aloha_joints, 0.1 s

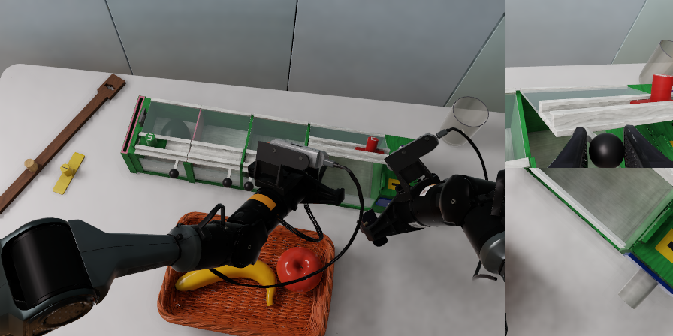R joints 9 91 -54 14 42 -38, 328 -222 146, 25 26 -93, 62 -78 -5, 98. L joints -55 121 -66 -47 -33 9, 386 -96 182, 77 -49 -40, -35 -86 38, 18. Camera 20 -35 939, 41 5 -91, 12 -99 0
[-0.956, 2.110, -1.154, -0.813, -0.576, 0.158, 0.18, 0.164, 1.586, -0.947, 0.246, 0.725, -0.670, 0.98]

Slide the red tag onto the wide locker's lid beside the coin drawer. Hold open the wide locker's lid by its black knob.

[-0.906, 2.101, -1.252, -0.845, -0.504, 0.260, 0.11, 0.159, 1.584, -0.949, 0.236, 0.727, -0.665, 0.98]
